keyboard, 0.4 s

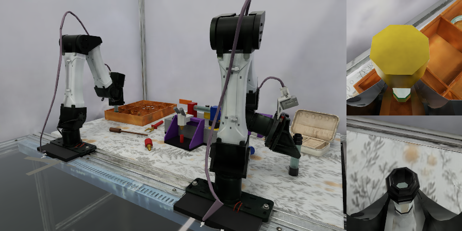R 352 273 625, 89 29 -35, -36 -2 -93, 22. L -314 261 1251, -26 23 94, 96 2 26, 21. Camera 350, 0 26 97, 100 1 0

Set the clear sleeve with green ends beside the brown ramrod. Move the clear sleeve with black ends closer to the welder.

R> a4 r19 w5 i2 j3 x22 L> r39 w1 x21
